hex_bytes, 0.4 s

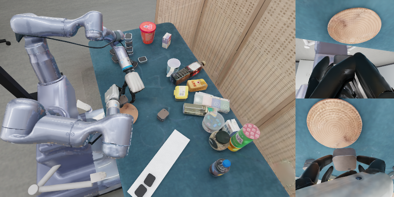R -148 795 482, 33 92 20, -51 0 86, 46, tips 8 92 122, -3 130 144, -13 80 91, -31 83 85, -46 81 73. L -111 799 508, -54 74 -40, 59 0 -81, 62, tips 14 88 125, 30 139 139, 33 73 86, 42 80 64, 58 79 56. Camera 907, 0 85 53, 100 0 0

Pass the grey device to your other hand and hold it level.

7B780A826800800800C178008008008008008008008008008008008008008008007AF7FE850800800800569800800800800800800800800800800800800800800800
